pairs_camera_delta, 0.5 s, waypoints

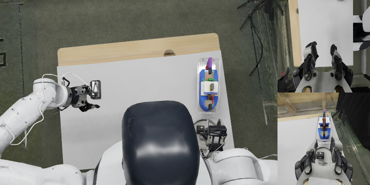R 318 122 1476, 2 -86 50, 100 3 0, 42. L -171 29 1391, 65 9 75, 7 98 -18, 42. Camera 1625, 0 -16 -99

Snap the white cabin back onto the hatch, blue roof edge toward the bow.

done
